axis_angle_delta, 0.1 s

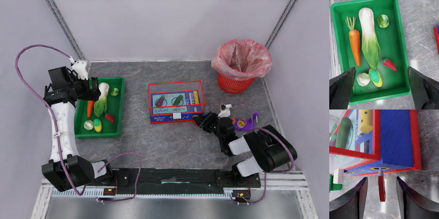R 285 -138 59, 83 45 -32, 5 -64 -77, 43. L 326 364 258, 76 -9 -65, -13 -99 0, 81. Camera -159 7 949, 49 3 -87, 1 -100 -3

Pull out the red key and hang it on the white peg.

right position: 0.0 -0.1 0.1; rotation: -0.44 -0.53 -0.73 0.4; gripper: 4.3
left position: 0.0 0.0 0.0; gripper: 8.1
